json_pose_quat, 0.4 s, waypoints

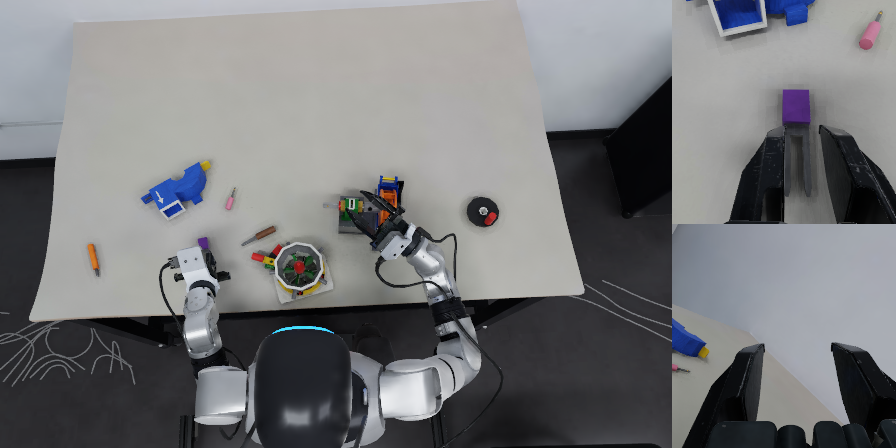R 329 -77 213, 56 78 28, 56 -61 57, 40. L 287 250 36, 81 18 -56, 23 -97 1, 19. Camera -10 -36 1051, 34 0 -94, -1 -100 -1
{"right": {"position": [0.329, -0.077, 0.213], "rotation": [0.125, -0.421, -0.425, -0.791], "gripper": 0.040}, "left": {"position": [0.287, 0.250, 0.036], "rotation": [0.048, -0.878, -0.107, -0.465], "gripper": 0.019}}

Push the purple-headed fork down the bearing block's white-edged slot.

{"right": {"position": [0.328, -0.077, 0.211], "rotation": [0.126, -0.423, -0.426, -0.790]}, "left": {"position": [0.286, 0.249, 0.034], "rotation": [0.050, -0.881, -0.101, -0.460], "gripper": 0.018}}
